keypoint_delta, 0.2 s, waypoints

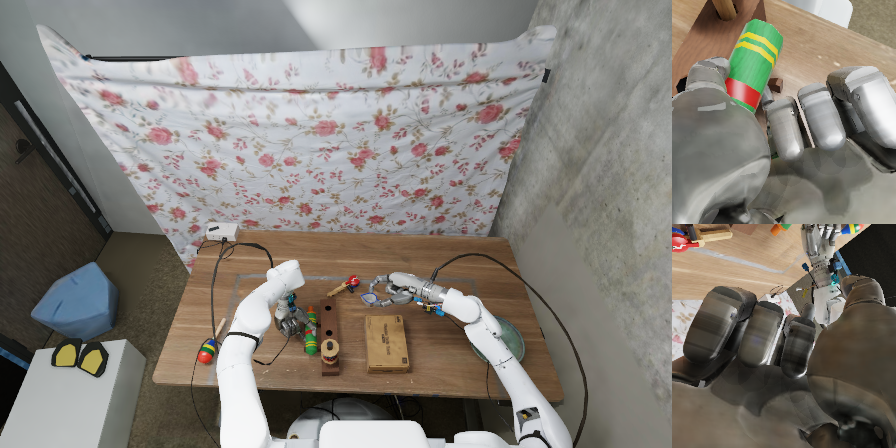R 129 1005 584, -74 64 -20, 24 -4 -97, 36, tips -60 -139 235, -56 -184 235, -29 -144 135, -8 -146 131, 11 -151 124. L -87 1261 566, 62 34 -70, -61 78 -17, 34, tips -68 146 223, -72 195 225, -32 151 125, -12 153 123, 9 160 116. Camera 1332, 0 75 67, 100 0 0

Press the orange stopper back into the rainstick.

R500500500498501504501500495t500499500i500501500m500500500 L503508500516477504475530492i500500500
